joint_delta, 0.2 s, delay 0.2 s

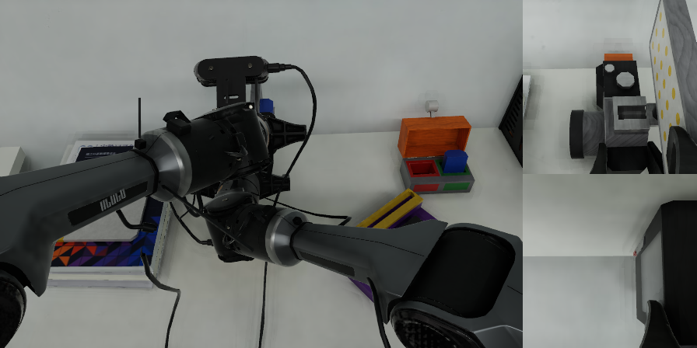R joints 52 143 -110 -77 44 -77, 489 82 62, 86 2 -50, -2 100 1, 38. L joints -38 110 -83 54 33 -75, 473 57 160, 76 -5 -64, -3 -100 4, 14. Camera 6 29 581, 67 3 -74, 0 -100 -4

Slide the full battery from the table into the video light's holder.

R500501500500501503486 L519485527514498497486
